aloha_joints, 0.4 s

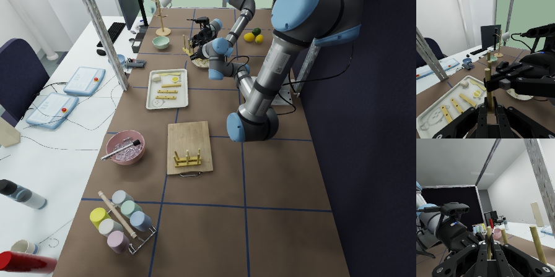R joints 31 -57 75 24 85 33, 500 -34 306, 44 90 6, 88 -42 -24, 9. L joints -28 -126 -98 -138 -87 -26, 494 -23 246, 50 -62 -60, -78 -63 0, 18. Camera 357 1109 1015, 3 -57 -82, -100 -4 -1
[-0.493, -2.192, -1.708, -2.413, -1.513, -0.453, 0.20, 0.540, -1.001, 1.317, 0.427, 1.490, 0.583, 0.10]

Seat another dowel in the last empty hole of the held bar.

[-0.493, -2.192, -1.708, -2.413, -1.513, -0.453, 0.00, 0.542, -0.999, 1.304, 0.439, 1.492, 0.585, 0.00]
